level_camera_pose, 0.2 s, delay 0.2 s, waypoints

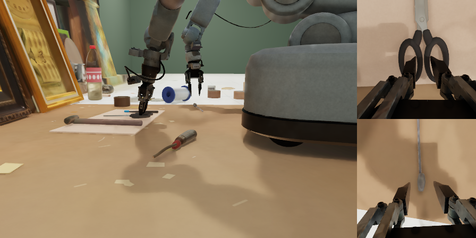R 82 148 1417, 5 96 -29, -98 0 -18, 40. L -143 193 1103, -22 98 4, 19 0 98, 24. Camera 215, 0 19 98, 100 0 0
R521537604505596471402500482040 L464548526478598504519500598024

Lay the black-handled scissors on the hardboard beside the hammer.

R521538605505596471401500483041 L464549526478598504519500598037
